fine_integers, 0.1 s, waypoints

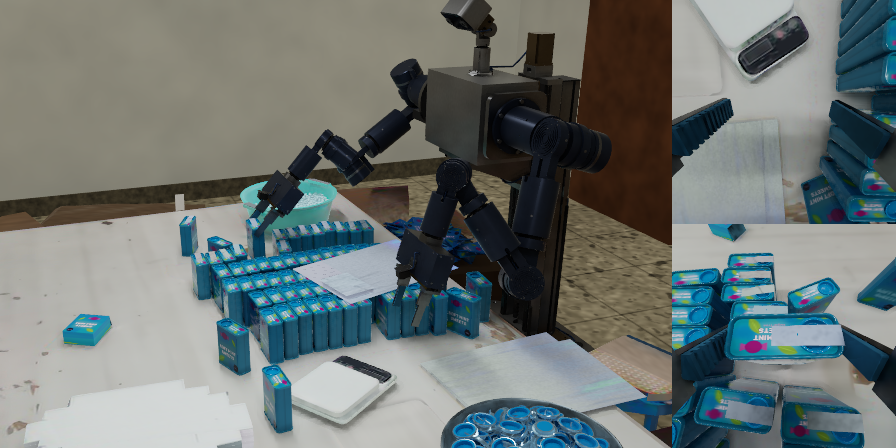R 584 -164 147, 66 -1 -75, -1 -100 0, 85. L 397 420 134, 30 0 -95, -2 -100 0, 91. Camera 1040 1739 864, -32 -88 -34, -94 34 0
58354,-16429,14689,29347,-185,11070,8458,39681,41970,13363,31037,-329,4754,9145

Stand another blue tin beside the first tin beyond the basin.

57484,-19789,18645,29260,-437,11209,7025,39702,42013,13410,31037,-308,4764,9139
